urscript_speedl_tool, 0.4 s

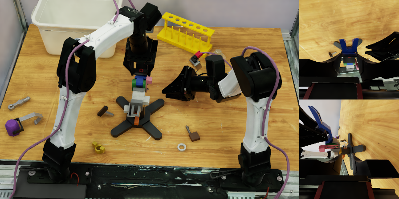R 66 1113 973, -90 29 32, 37 90 22, 29. L -29 1044 1012, 9 97 24, 99 -6 -15, 54. Camera 1199, 0 77 64, 100 0 0

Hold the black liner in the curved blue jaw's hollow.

speedl(in_tool([0.000, 0.000, 0.000, 0.00, 0.00, 0.00]), a=5) # right
rq_move(173) # right
speedl(in_tool([0.000, 0.006, 0.006, 0.05, 0.01, 0.01]), a=5) # left
rq_move(219) # left
